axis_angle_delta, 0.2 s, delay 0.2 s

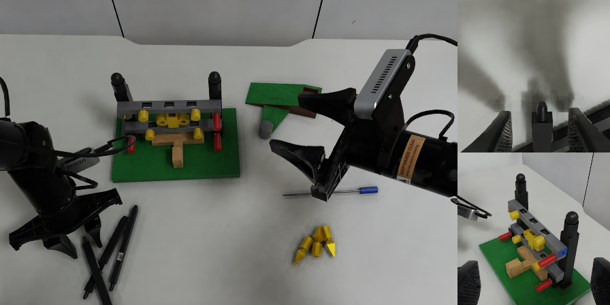R 298 -96 235, 48 83 -28, 87 -50 1, 69. L 200 219 21, -30 -14 -94, 45 -89 -1, 34. Camera 11 -14 700, 47 0 -89, 1 -100 0

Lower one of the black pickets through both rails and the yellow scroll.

right rotation: -0.40 0.74 0.54 0.1; gripper: 7.0
left position: -0.2 -0.2 -0.2; rotation: -0.89 0.29 0.35 0.6; gripper: 3.3
